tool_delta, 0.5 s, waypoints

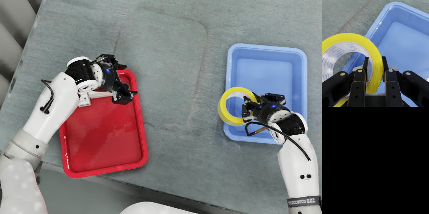R 265 1136 333, -28 75 60, 91 0 42, 24. L -90 1111 380, 53 82 22, -37 0 93, 84. Camera 1237, 0 97 26, 100 0 0

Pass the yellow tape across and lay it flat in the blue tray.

R478556489496500505476 L567539486512503517499
